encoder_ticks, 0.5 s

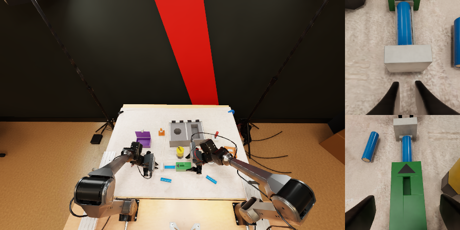R joints 35 83 -40 23 -36 -54, 218 -20 78, -1 70 -71, 100 2 0, 67. L joints -3 87 -31 38 37 79, 217 174 28, 1 -62 -79, -100 -2 0, 15. Camera -68 43 876, 63 4 -77, 2 -100 -3
2444,2993,1595,2308,1638,1432,67,2015,3033,1691,2480,2473,2951,15

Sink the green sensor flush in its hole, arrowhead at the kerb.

2472,3028,1596,2253,1650,1463,68,2015,3034,1691,2479,2473,2951,15
